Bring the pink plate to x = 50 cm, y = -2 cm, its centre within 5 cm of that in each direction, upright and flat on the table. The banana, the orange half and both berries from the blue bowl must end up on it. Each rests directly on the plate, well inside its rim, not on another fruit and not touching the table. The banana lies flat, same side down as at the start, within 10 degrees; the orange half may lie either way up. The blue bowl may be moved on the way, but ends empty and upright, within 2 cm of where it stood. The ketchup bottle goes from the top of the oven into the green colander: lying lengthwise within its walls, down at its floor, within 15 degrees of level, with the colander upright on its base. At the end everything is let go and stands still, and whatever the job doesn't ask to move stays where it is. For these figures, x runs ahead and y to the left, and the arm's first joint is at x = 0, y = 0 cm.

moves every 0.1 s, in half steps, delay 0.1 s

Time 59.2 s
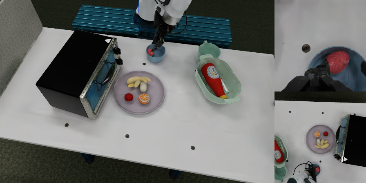C557 R521713462468594513512490599050e525538506

R497496496
R499496496
R501498496
R501498496
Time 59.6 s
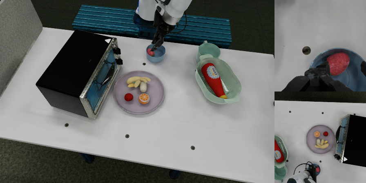C557 R520713462467594513513491599050e525538507

R501500496
hold
hold
hold
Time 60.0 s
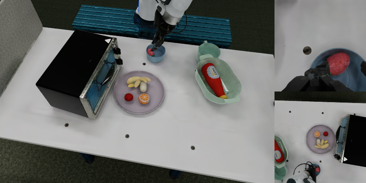C557 R520712461467594513513491599050e525538507

hold
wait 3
R499518496500492502505
R499534492501484506505
R501550492501486504500
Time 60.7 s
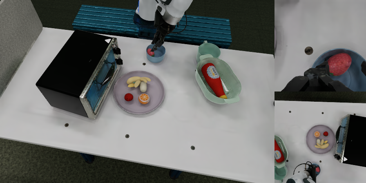C557 R520712461465593511511492599053e526538506

R505564495502492502500
R512566498
R514564500503502493500
R514558502503502491500
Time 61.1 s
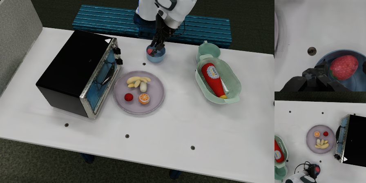C557 R519718460460591509505493600055e527541497

R512552502503502491500
R513540504503502491500
R513528506503502493500
R513520506501502494500
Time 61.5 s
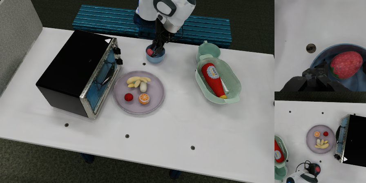C557 R519724460461591510505492600055e528544489

R513514506501502494500
R513512506499502492460e513504494
R513510506499502492460e512504496
R513510508501502492460
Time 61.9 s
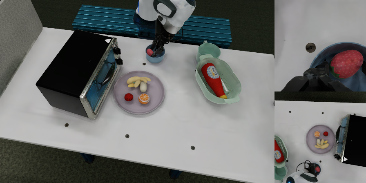C557 R519724460460591510506492599052e528545487

R514510510501502492460
R512508510501502494460
R508506511501502496460
R505504509502500498460
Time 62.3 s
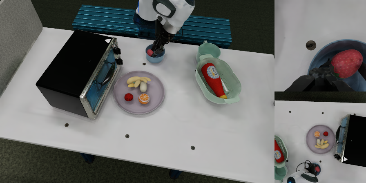C557 R520725460462592509506492600041e529545487

R505504509
R505504509
R505504509
R505504509
